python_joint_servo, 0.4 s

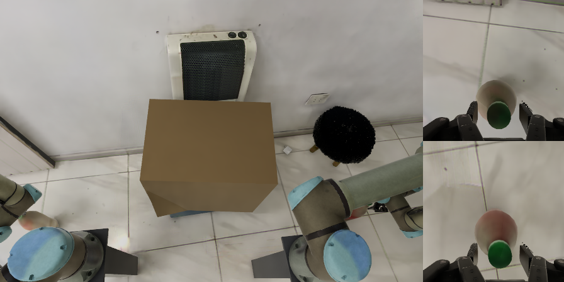R joints 11 -15 93 -169 -91 18, 300 -885 323, 0 0 -100, 100 0 0, 57. L joints 138 -13 109 -195 -96 218, 203 834 322, 17 5 -98, 29 -96 0, 57. Camera -50 14 1567, 48 -6 -88, 1 -100 7
right.servo_j([0.187, -0.257, 1.626, -2.949, -1.584, 0.311])
right.gripper.move(0.057)
left.servo_j([2.415, -0.226, 1.908, -3.402, -1.676, 3.812])
left.gripper.move(0.057)

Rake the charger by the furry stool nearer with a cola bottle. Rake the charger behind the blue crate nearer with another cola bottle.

right.servo_j([0.189, -0.226, 1.604, -2.958, -1.584, 0.312])
right.gripper.move(0.016)
left.servo_j([2.415, -0.191, 1.882, -3.410, -1.675, 3.807])
left.gripper.move(0.018)
